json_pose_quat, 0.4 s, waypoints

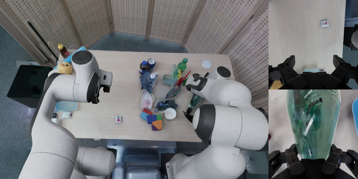R 449 -362 74, 0 0 -100, -52 -86 0, 61. L 327 254 297, -3 1 -100, -100 -1 3, 85. Camera 39 54 1104, 37 2 -93, 8 -100 1
{"right": {"position": [0.449, -0.362, 0.074], "rotation": [0.000, 0.963, -0.269, -0.001], "gripper": 0.061}, "left": {"position": [0.327, 0.254, 0.297], "rotation": [0.006, 0.710, -0.704, -0.015], "gripper": 0.085}}

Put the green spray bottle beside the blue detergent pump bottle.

{"right": {"position": [0.479, -0.380, 0.066], "rotation": [-0.002, 0.963, -0.269, -0.001], "gripper": 0.021}}
